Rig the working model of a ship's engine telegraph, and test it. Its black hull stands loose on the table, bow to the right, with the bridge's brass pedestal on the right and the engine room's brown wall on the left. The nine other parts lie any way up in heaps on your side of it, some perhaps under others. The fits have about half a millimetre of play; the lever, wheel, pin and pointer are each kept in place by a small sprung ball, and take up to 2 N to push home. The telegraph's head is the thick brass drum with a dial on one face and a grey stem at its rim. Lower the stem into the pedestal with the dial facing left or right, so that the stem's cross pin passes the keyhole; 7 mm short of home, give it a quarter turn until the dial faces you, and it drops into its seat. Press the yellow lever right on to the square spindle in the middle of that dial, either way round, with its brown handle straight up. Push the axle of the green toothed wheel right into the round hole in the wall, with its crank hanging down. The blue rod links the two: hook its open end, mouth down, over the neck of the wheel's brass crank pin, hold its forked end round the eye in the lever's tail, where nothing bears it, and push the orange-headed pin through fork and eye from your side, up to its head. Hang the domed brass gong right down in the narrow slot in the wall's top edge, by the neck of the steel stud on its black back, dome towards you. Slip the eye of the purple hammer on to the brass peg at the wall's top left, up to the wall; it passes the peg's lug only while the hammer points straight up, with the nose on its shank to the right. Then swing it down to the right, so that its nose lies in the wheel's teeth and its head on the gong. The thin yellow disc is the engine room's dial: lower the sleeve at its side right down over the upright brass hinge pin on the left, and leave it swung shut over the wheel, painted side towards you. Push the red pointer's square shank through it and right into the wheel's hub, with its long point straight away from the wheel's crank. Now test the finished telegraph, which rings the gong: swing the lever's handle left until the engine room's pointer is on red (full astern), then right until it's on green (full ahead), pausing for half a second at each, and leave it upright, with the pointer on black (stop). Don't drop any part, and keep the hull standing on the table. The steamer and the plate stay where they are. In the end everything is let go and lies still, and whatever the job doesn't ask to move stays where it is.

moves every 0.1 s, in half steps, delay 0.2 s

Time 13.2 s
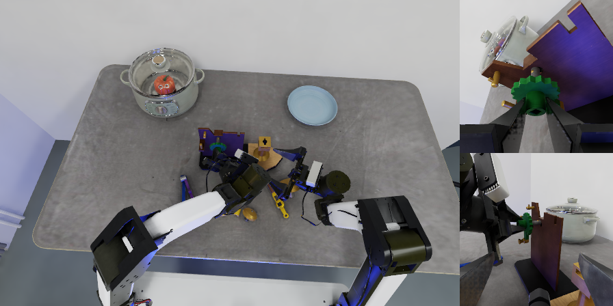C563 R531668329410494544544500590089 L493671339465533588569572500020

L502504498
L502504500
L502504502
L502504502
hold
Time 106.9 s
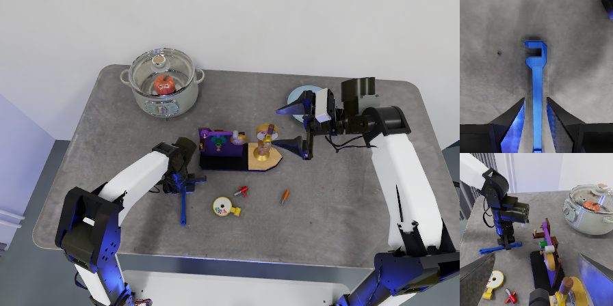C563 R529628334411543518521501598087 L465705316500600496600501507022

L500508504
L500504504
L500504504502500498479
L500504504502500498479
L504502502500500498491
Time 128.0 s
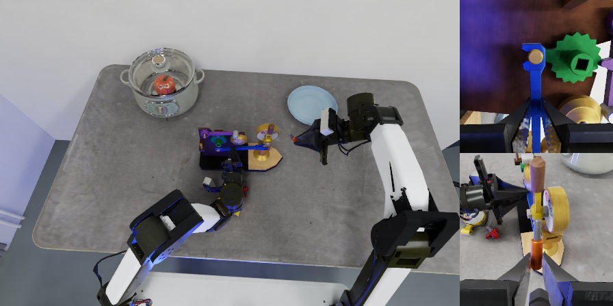C563 R550659341425564516521501598011 L507679346503500600486401501010

hold
hold
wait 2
R498500492486506505490
R495500486472514509490
R491504482463520512490
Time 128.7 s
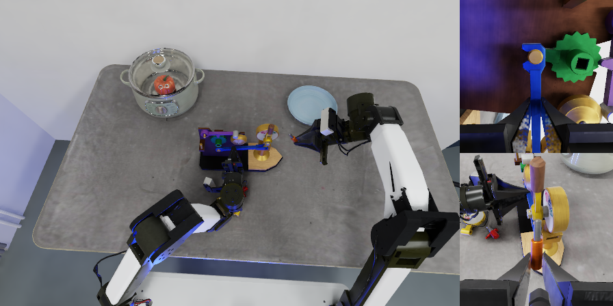C563 R550659341425564516522503597011 L507679346503501600486401501010

R489506481460522510490
R485512481458520510490
R481512481460520510490
R479514481461520512490
R479512481461520512490
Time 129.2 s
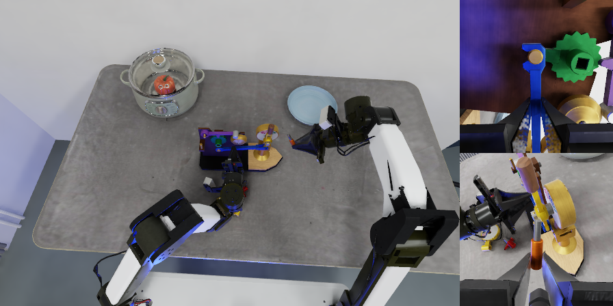C563 R547661337421561508537537585011 L507679346503501600486401501010

R479508483462520510490
R479510483462520510490
R477512483462520510490
R477512485464520510490
R475512485464520510490
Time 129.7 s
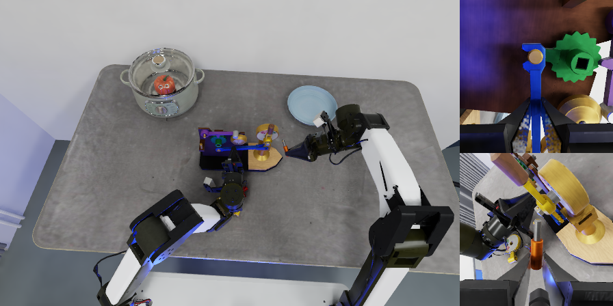C563 R543665334417556503545562564011 L507679346503501600486401501010

R475514487464520510490
R475516487464520510490
R475516487464520510490
R473516487464522510490
R471518487464522510490
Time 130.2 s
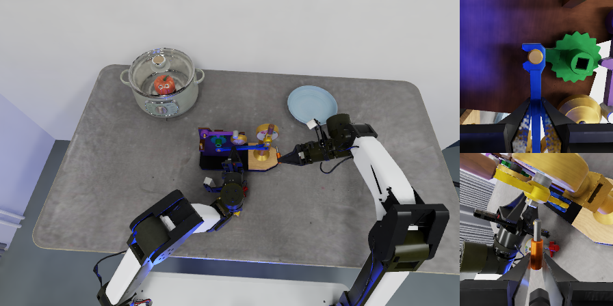C563 R537670330413549501547583531011 L507679346503501600486401501010

R472518491468520510490
R474516497472516509490
R480512499478514507490
R486506507488508503490
R493504514494504500490
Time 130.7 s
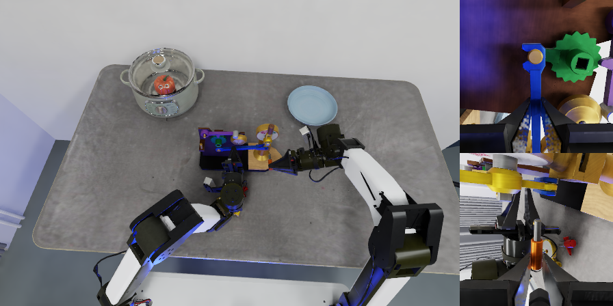C563 R532675328410543502543590505011 L507679346503501600486401501010

R495502516
R495506514498502500490
R495504514
R495504514500502500490
R496502508
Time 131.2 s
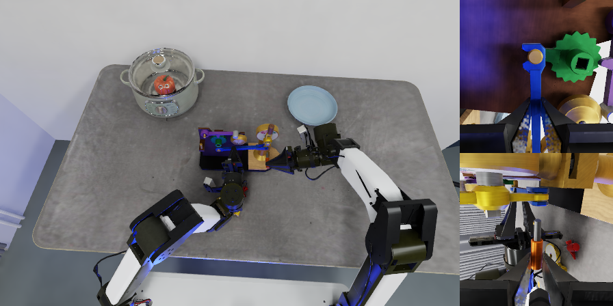C563 R531676331409542502542591500011 L507679346503501600486401501010

R498500504
hold
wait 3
R498500506
R501500512504498500490
R501502510
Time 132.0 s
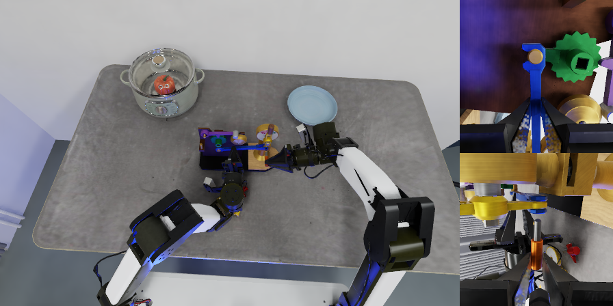C563 R530676333409542503542591500011 L507679346503501600486401501010

R502504506
R502500506
R502500506
R502500506
R502500504
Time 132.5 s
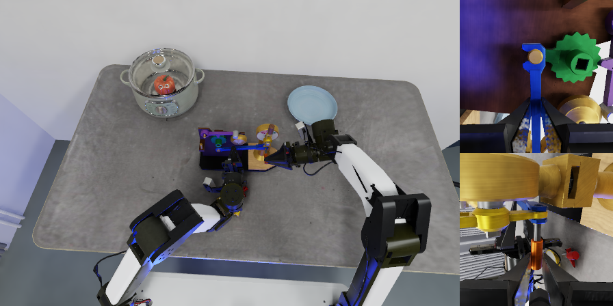C563 R530676334409542502542591501011 L507679346503500600485401501010

R504500506
R504500508
R502500506
R502500506
R503500510
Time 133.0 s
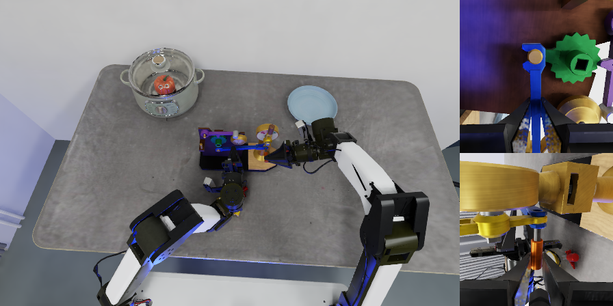C563 R530676335409542502542591501011 L507679346503500600485401501010

R503500514
R503500514
R503500514
R505500510
R504502506
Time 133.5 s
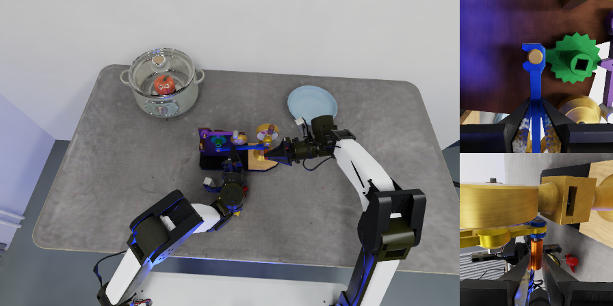C563 R530676338409542502542591501011 L507679346503500600485401501010

R504502504
R504500506
R504500506
R504502504
R504502504
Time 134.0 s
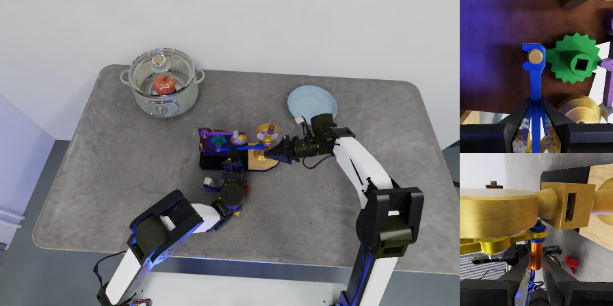C563 R531676339409542502542591500011 L507679346503500600485401501010

R504502506
R504502504
R504502504
R502500504
R502500504
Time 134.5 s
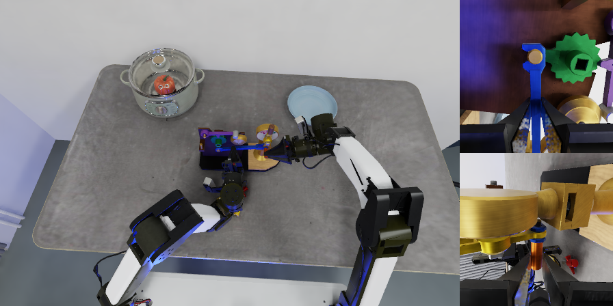C563 R531676339409542502542591501011 L507679346503500600485401501010

R502502504
R502502504
R502500504
R502500504
R502502504500500498514 L500500500500500500514
R502500502500500500509 L500500500500500500509
R500500500500500500505 L500500500500500500505
R491500488494498502500
R509490486494498502500 L499500478
R531480486494498502500 L498500456
R541458486510494501500 L497502446486500495500
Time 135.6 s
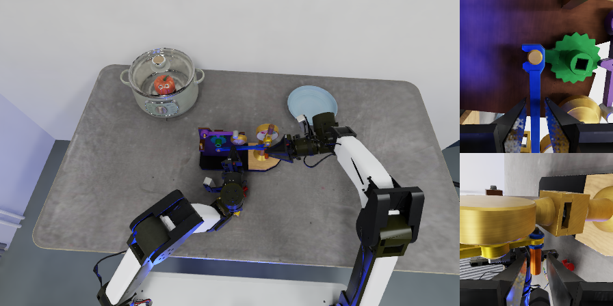C563 R532676340410543503543590502020 L507679345503501600486401501018

R539444480524488501500 L491502448470498492500
R519442477534484498540 L488508461461498490540
R505444480538484498540 L486522469457498490540
R497450482538484498540 L485528473455498490540
R495452484538484496536 L487526473453498490523
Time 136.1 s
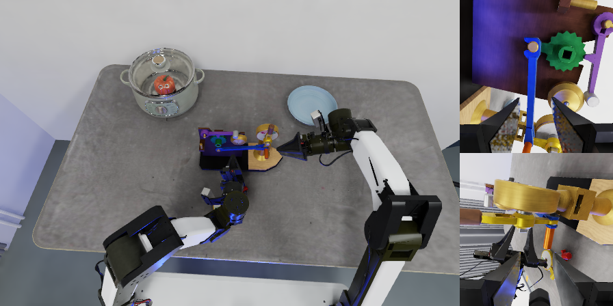C563 R539664337410543505543587525058 L506678333504523597478405524058

R493454484538484496523 L488522471455498490510
R491454486538484496509 L486522471455498488500
R491456486538484496500 L484522469455498488500
R489458489538484496500 L484520469455498488500
R487458489538484496500 L484518465457498490500
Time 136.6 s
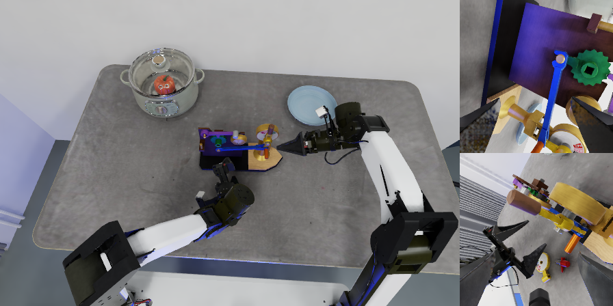C563 R538654334411545508542574552087 L504680328507551586470419551074

R486458491540484496500 L484518465457498490500
R486460493540486496500 L484516463457498488500
R484460495540486496500 L482516463455498488500
R482462495540486496500 L484516461455498488500
R480464497540486494500 L484516459457498488500
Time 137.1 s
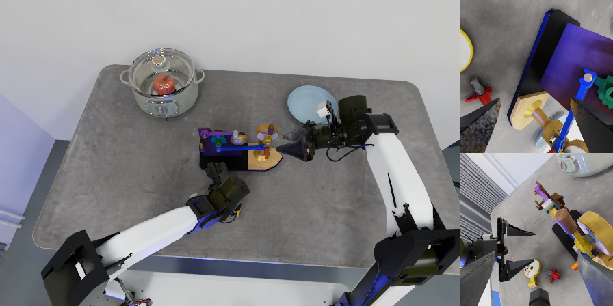C563 R535644333411545512536552577087 L500683320513576564464444574074

R478464497540486494500 L482514457457498488500
R478464499540484496500 L482514457457498488500
R476464499540484496500 L482514457457498488500
R476466499540486496500 L484514455457500490500
R476470499536488496500 L486518459461498490500
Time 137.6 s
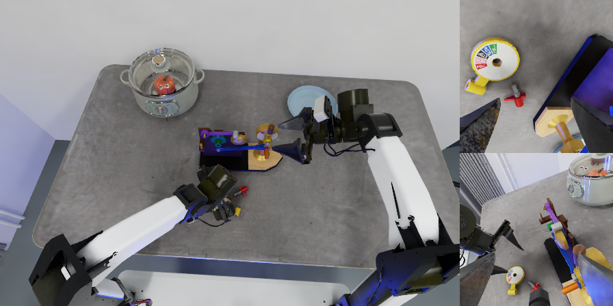C563 R531637333412545516528524593087 L497686311521591535460475588074

R480476501530490496500 L490522462468498492500
R482484503524492497500 L492524470474498493500
R488488501516494499500 L493520478480498497500
R494490498508496500500 L495518488488498499500
R496494496 L500518494
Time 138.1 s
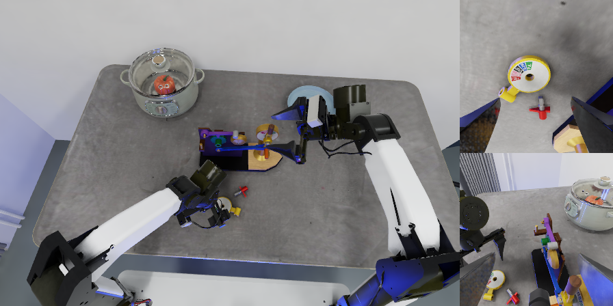C563 R526632333412543519522501598087 L495690304527595514458498591074

R498496496 L500520498
R498498496 L502518500
R498500496 L502518500
R498500496 L502518500
L502514500
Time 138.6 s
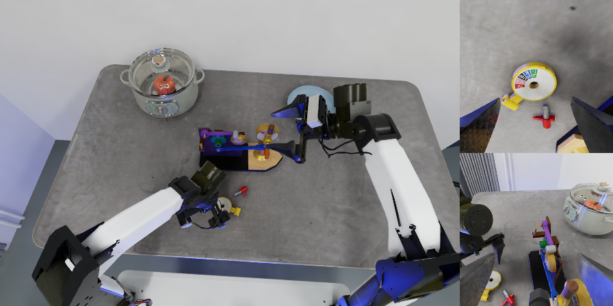C563 R526631333412543519521499598087 L495694304527595513458500591074

L500506498
L498504498
L498504498
L498502498
L498502496
L498502496
L498502496
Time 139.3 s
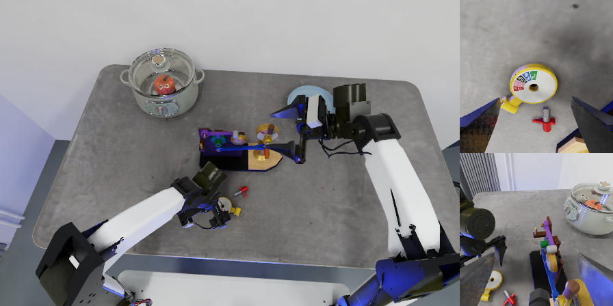C563 R526631333412543519521500598087 L495695304527595513458500591074

hold
hold
L504516500
L510532501
L512536505500502500500
L512530509
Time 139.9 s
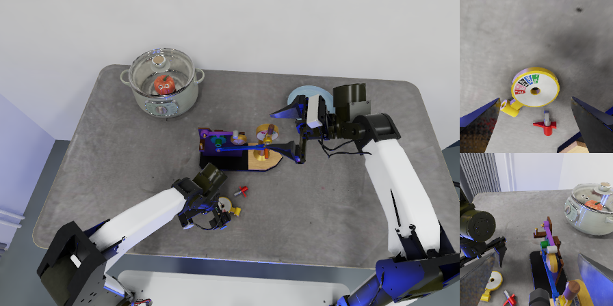C563 R526631333412543519521500598087 L496699303526596511458501591074

L510524507
L510518505
L508514506
L506510506
L502506504
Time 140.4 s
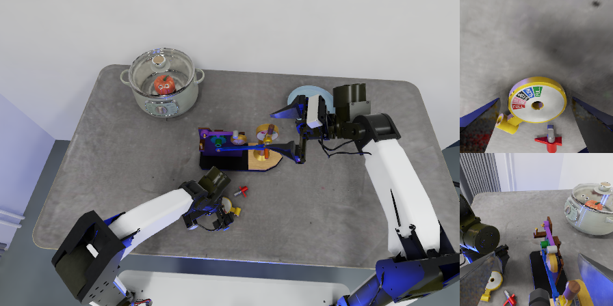C563 R526631333412543519521500598087 L498705304526596511458501591074

hold
L500502502500500500460
L500502502500500500460
L500502502500500502460
L498502502500500502460
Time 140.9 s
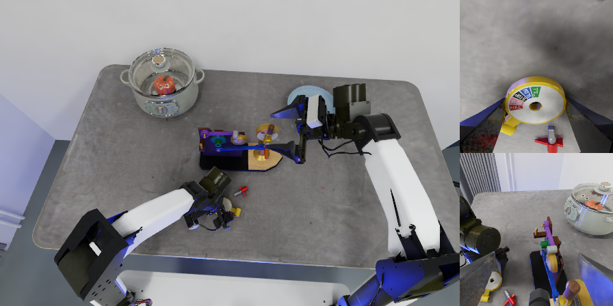C563 R526631333412543519521500598087 L498705304527596511459501591062

L500502500500500500460
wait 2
L500498500
L500494500
L498484500
L498474500
L500458502
L502450504
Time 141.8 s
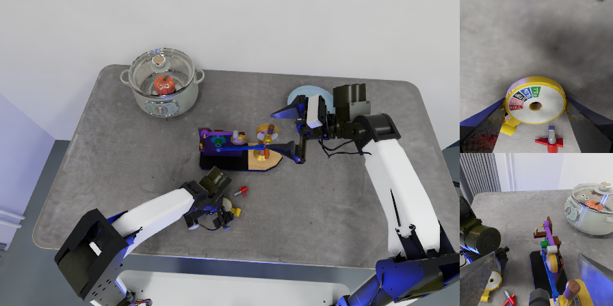C563 R526631333412543519521500598087 L498704304526596510459502591062

L502444502
L500442500
L500448500
L500458498
L500474498
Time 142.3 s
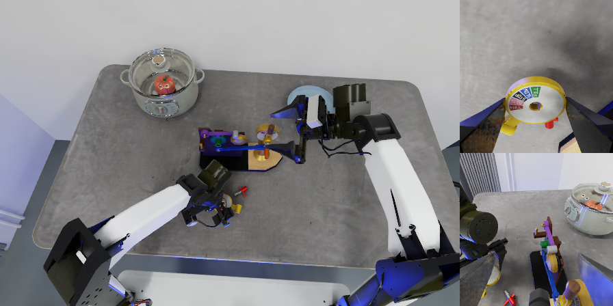C563 R526631333412543519521500598087 L498693304527596511459501591062

L502484500
L502488502
L502488502
L502488502
L504490502
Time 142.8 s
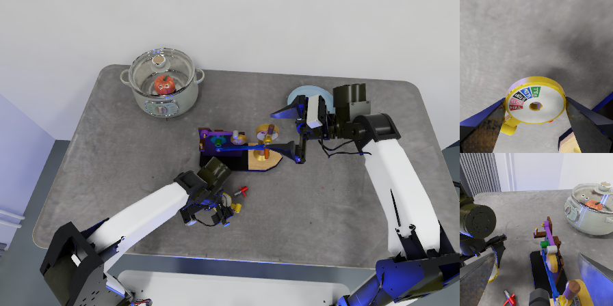C563 R526631333412543519521500598087 L498691304526596510459502591062

L502492502
L502496502
hold
hold
hold
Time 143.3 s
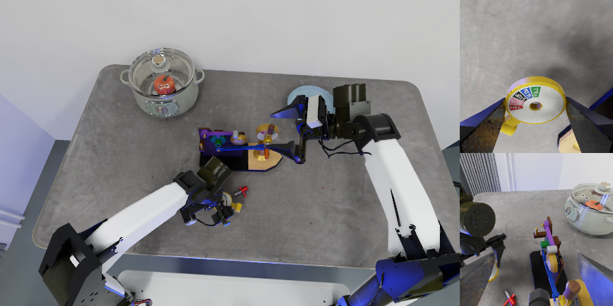C563 R526631333412543519521500598087 L498690304527596511459501591062

hold
R496520492502506508500 L488496507503510512490
R491540482505510516500 L477492515507522522490
R493546480511514525500 L473494517510530530490
R499546480516514531500 L475496515508530532490
R501522490515512523500 L482500509505522522490
R507520490515514525500 L482498509505524522490
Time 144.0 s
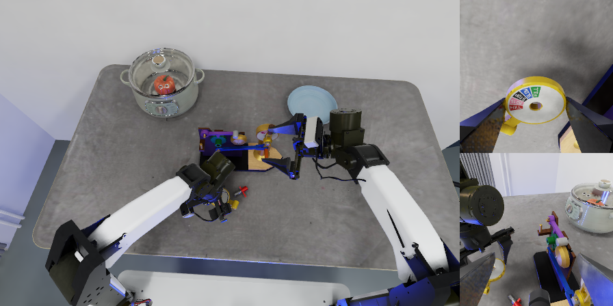C563 R525644327408531525527501596087 L495687308515598513472492596062

R513532477516516529500 L483494513507528528490
R511522487511512521500 L486496509505520522490
R515514487515512523500 L484496509505522524490
R525528477515516527500 L483494513505526528490
R521522483511514521500 L485496511505520522490
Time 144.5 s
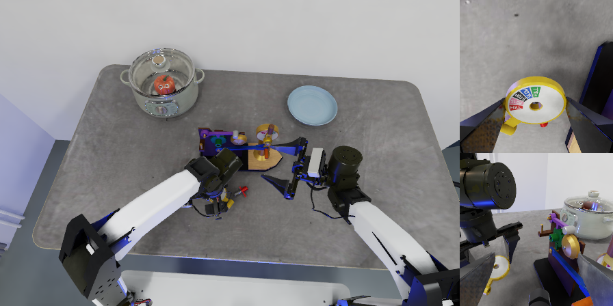C563 R527652321407512535536499593087 L493686310502599515490485598062

R521502489513514519500 L485496511505522524490
R527510487511514519500 L485492515507528528490
R522508493507510514500 L483490517510532534490
R512492501506506508500 L481490519510534534490
R506490506504504504500 L483490519510534536490
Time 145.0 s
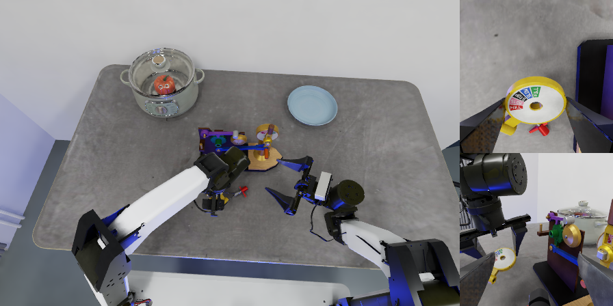C563 R532659316409496542542499591087 L491683314486596523515479597062

R504498506 L483488521508534536490
R504498504 L483486519508534536490
R504498504 L483486521510532536490
R504498504 L487486521510532536490
R502498504 L487486521510534536490
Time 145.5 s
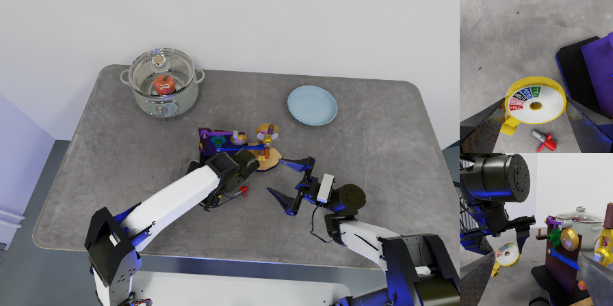C563 R532658316410494543543499590087 L489681318472590534541479589062

L487484521510534536490
L489484523510534536490
L491486522510534536490
L491486522510532536490
L493484522510532536490
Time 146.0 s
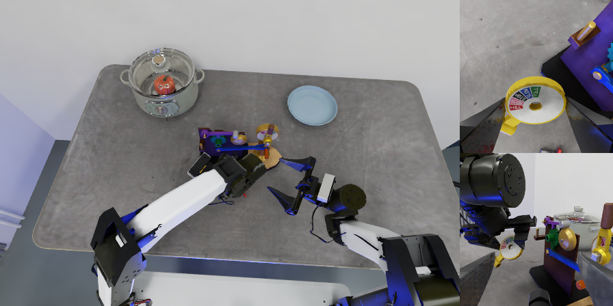C563 R533658316410494544544499590087 L487677322461578549568488572062

L493484522512532535490
L495482522512534535490
L497480524512534535490
L497478524512532535490
L499478524512532533490
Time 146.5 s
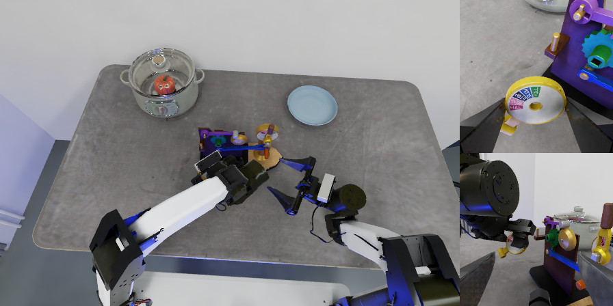C563 R533658316410494544544499590087 L486674327458564565586504552062

L501478524512532533490
L503476524514532533490
L503476522514532535490
L505474524514532533490
L507474524512532533490
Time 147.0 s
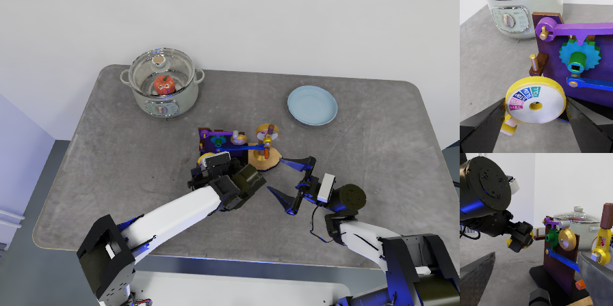C563 R533658316410494544544499590087 L487670331463549579593523529062

L507474524512530533490
L507474524514530533490
L507472524514530531490
L509470524514530531490
L511472521512532531490
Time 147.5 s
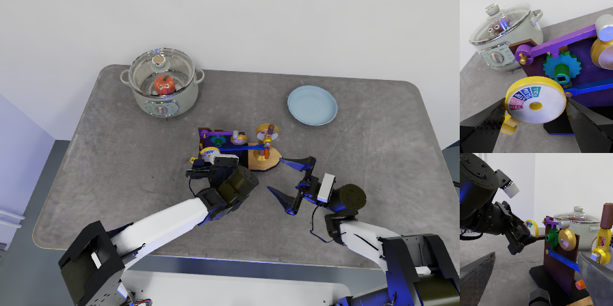C563 R533658316410494544544499590087 L488666335475535590589544508062

L515474521512532529490
L517474519512532529490
L519478519512532529490
L521482517511530527490
L515486513509522518490
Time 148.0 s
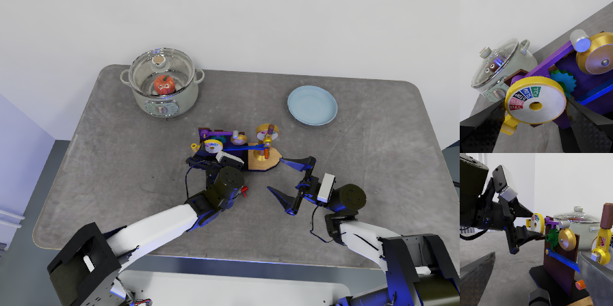C563 R533658316410494544544499590087 L490662339489526596577563492062

L510496507506514510490
L508506504504508506490
L508512504504506502490
L508512504504506502490
L506508504
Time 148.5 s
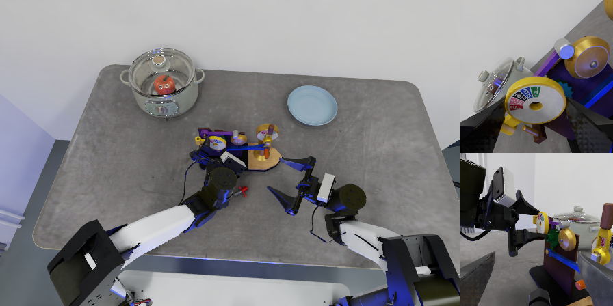C563 R533658316410494544544499590087 L493663341497522597569571486062

L504502502
hold
hold
hold
L502500502
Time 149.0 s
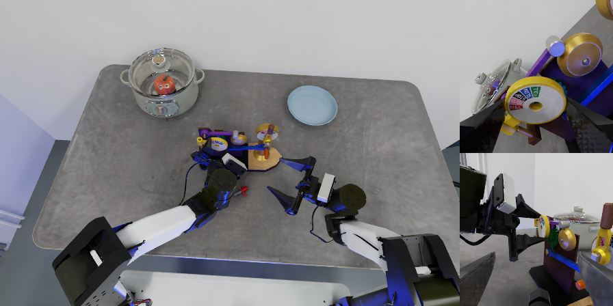C563 R533658316410494544544499590087 L493664341498521598568572486062

L502502502
L500504502
L500506500
L500508500
L500508500
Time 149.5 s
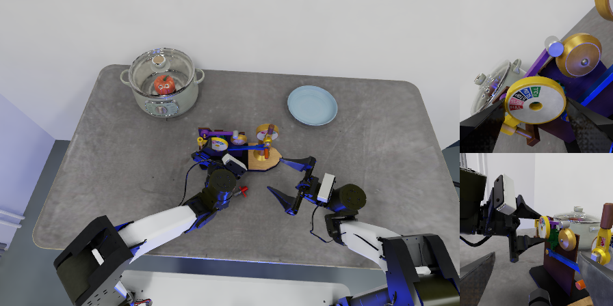C563 R533658316410494544544499590087 L494665341499521598569571486062

L500506500
L500504500
L500506500
L500508500
L500512500
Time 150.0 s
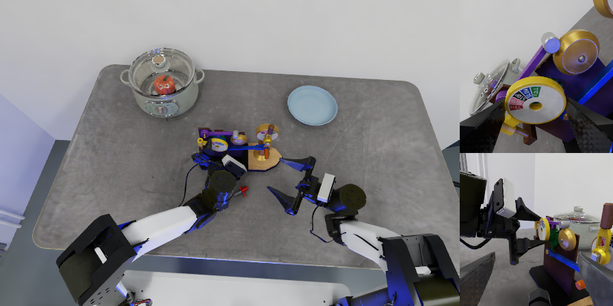C563 R533658316410494544544499590087 L494666341499520598569571486062

L500514500
L500510500
L500510500
L500512500
L500510500
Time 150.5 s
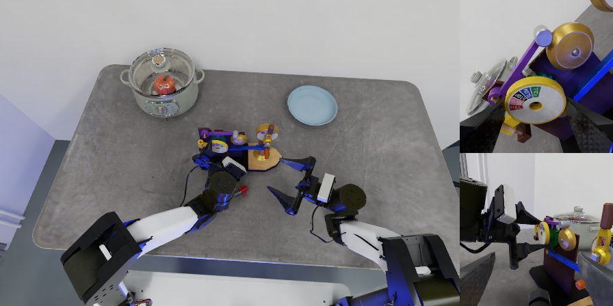C563 R533658316410494544544499590087 L494669341499521598569571486062

L500510500
L500512500
L500510500
L500504500
L500502500
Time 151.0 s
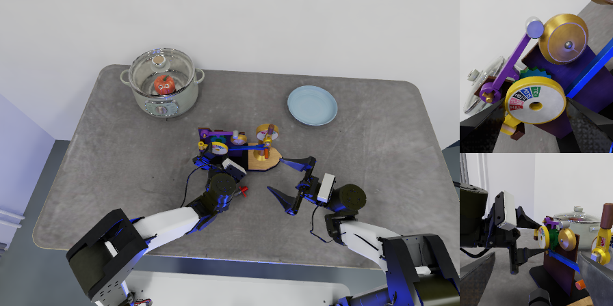C563 R533658316410494544544499590087 L494671341499521598568571486062

L500504500
L500506500
L500502502500494498490
L500498506498488500490
L500500506498486500490
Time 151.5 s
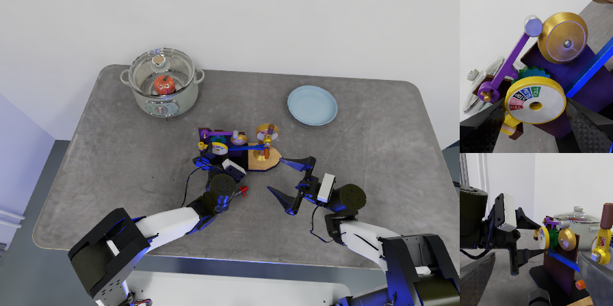C563 R533658316410494544544499590087 L494672341497520598569571487062

L500500506500486500490
L500500506500486498490
L500500506500488498490
L500500504500492498490
hold
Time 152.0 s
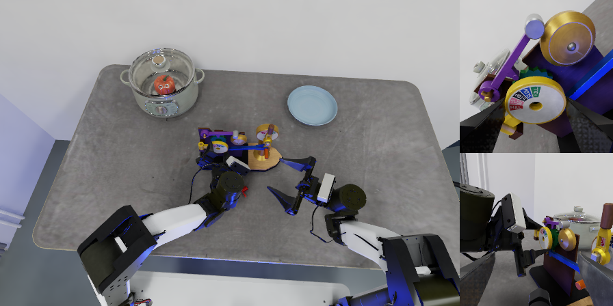C563 R533658316410494544544499590087 L494672343487520597570571494062

hold
hold
hold
hold
hold
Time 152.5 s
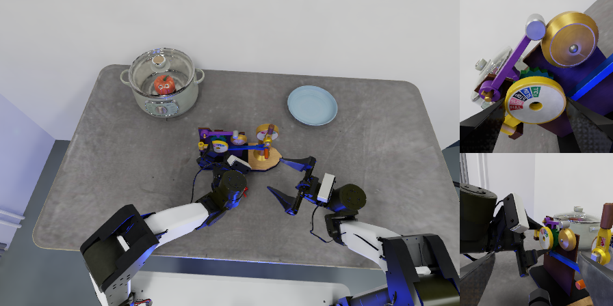C563 R533658316410494544544499590087 L494672343486520597570571495062

hold
L500500500500502500514
L500500500500502500509
L500500500500500500506
hold
